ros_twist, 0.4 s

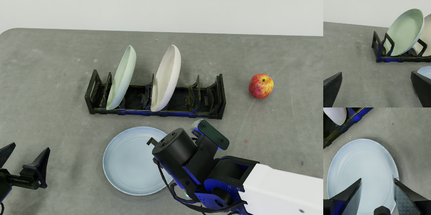R 259 -50 96, 61 23 -75, -33 -80 -51, 37. L 237 267 127, 96 -17 -20, -14 -98 16, 88. Camera -25 -45 612, 64 6 -77, 9 -100 0

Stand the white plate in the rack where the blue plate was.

right_twist: {linear: {x: 0.107, y: 0.022, z: 0.096}, angular: {x: -0.62, y: -0.20, z: 0.01}}
right_gripper: {position: 0.038}
left_twist: {linear: {x: 0.000, y: 0.000, z: 0.000}, angular: {x: 0.00, y: 0.00, z: 0.00}}
left_gripper: {position: 0.088}
